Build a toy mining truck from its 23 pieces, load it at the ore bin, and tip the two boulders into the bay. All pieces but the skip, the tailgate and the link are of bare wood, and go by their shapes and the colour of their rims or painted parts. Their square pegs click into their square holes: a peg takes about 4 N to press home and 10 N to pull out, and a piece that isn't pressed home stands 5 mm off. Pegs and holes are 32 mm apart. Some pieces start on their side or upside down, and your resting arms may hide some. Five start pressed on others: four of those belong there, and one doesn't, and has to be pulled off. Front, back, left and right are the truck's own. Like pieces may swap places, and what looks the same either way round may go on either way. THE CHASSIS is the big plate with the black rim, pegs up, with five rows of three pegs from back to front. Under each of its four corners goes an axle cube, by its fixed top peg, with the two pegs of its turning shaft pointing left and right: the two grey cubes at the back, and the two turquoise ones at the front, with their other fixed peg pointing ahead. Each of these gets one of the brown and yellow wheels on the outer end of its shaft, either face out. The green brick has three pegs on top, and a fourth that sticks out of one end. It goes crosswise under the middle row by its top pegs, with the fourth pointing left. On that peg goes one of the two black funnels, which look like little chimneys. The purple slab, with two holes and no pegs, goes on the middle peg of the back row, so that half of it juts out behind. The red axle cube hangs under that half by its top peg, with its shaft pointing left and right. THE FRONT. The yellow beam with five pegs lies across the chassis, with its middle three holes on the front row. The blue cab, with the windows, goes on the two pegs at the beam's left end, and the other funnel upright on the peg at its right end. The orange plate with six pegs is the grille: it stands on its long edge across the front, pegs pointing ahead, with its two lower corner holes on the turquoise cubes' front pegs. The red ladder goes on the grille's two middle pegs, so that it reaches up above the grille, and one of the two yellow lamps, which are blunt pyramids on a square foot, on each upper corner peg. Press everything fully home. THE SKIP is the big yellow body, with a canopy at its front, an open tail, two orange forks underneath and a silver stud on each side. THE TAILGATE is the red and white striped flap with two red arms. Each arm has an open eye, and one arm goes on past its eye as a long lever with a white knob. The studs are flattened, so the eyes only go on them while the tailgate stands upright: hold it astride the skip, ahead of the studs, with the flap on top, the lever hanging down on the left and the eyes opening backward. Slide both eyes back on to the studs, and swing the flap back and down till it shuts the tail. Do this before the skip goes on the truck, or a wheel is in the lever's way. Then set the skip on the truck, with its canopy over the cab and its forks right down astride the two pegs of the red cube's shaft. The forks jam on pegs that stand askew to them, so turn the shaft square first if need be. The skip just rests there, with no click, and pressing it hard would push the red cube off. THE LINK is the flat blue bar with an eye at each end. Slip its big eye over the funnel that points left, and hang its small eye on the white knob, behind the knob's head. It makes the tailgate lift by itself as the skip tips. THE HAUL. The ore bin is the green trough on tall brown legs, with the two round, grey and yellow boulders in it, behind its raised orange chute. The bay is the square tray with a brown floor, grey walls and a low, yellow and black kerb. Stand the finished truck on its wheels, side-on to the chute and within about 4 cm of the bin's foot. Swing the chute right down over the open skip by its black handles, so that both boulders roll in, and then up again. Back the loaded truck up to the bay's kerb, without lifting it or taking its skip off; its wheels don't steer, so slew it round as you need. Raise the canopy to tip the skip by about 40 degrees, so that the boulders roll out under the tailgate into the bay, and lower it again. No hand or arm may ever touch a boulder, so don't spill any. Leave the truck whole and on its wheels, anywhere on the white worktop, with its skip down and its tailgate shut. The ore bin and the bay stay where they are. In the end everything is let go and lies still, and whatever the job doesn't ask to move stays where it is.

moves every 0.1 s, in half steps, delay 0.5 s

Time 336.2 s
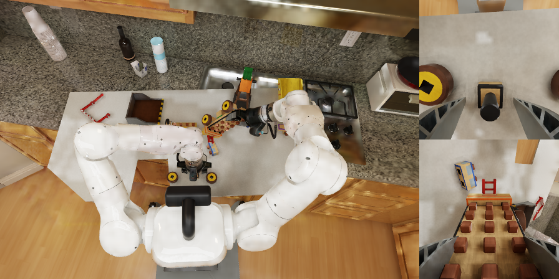C561 R527716394433571523426435486078e564631305 L487760350500600500400500500056e419650331

L498508499
hold
L500500500500502500460
L500500500500502500460
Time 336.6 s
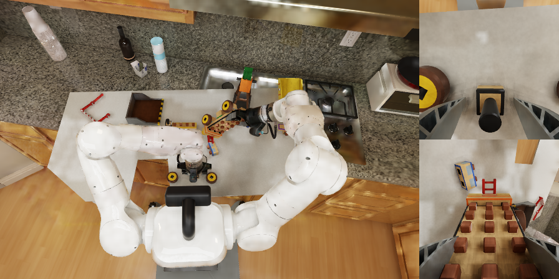C561 R527716394433571523426435486078e564631305 L487763350500600500400500500056e419651332

L500500500500500500460
L500500500500500500471
L500500500500500500471
L500500500500500500471
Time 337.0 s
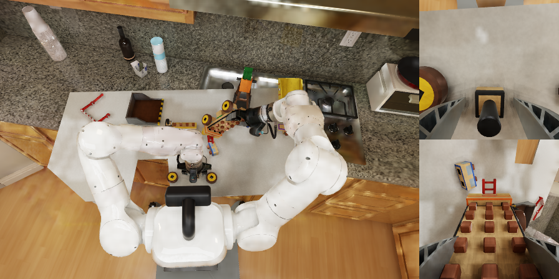C561 R527716394433571523426435486078e564631305 L487764350500600500400500500050e420652333

hold
hold
hold
hold
